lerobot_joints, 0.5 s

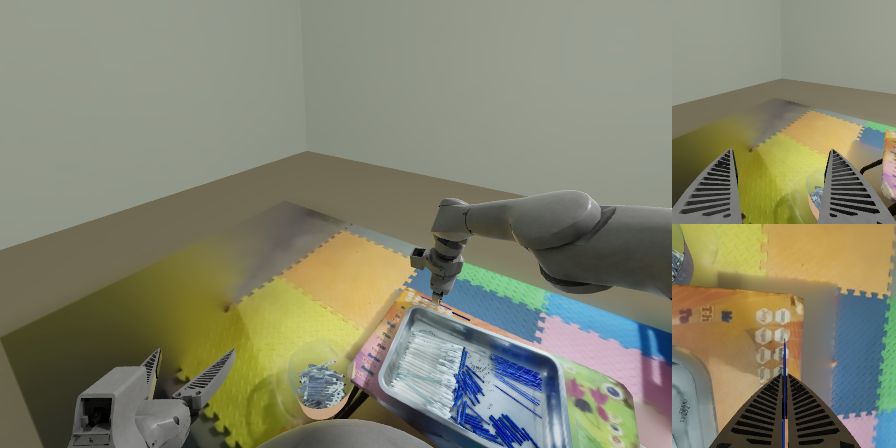R joints 35 -15 -133 -36 64 -42 36, 672 -309 23, 21 -15 -97, 79 -56 26, 3. L joints 126 -18 -6 -163 5 16 -19, 336 271 232, 93 3 -35, 3 -100 -1, 119. Base. Camera 35 25 677, 87 0 -50, 0 -100 1
{"right_j1.pos": 35.3, "right_j2.pos": -15.0, "right_j3.pos": -132.7, "right_j4.pos": -36.1, "right_j5.pos": 64.3, "right_j6.pos": -41.8, "right_j7.pos": 35.5, "right_grip.pos": 2, "left_j1.pos": 125.7, "left_j2.pos": -18.4, "left_j3.pos": -6.4, "left_j4.pos": -163.5, "left_j5.pos": 5.3, "left_j6.pos": 16.4, "left_j7.pos": -18.6, "left_grip.pos": 99, "forward.pos": 0.0, "left.pos": 0.0, "turn_left.pos": 0.0}

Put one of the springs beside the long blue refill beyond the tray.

{"right_j1.pos": 35.2, "right_j2.pos": -15.2, "right_j3.pos": -132.7, "right_j4.pos": -36.9, "right_j5.pos": 64.2, "right_j6.pos": -41.8, "right_j7.pos": 35.2, "right_grip.pos": 8, "left_j1.pos": 125.7, "left_j2.pos": -18.4, "left_j3.pos": -6.4, "left_j4.pos": -163.5, "left_j5.pos": 5.3, "left_j6.pos": 16.4, "left_j7.pos": -18.6, "left_grip.pos": 99, "forward.pos": 0.0, "left.pos": 0.0, "turn_left.pos": 0.0}
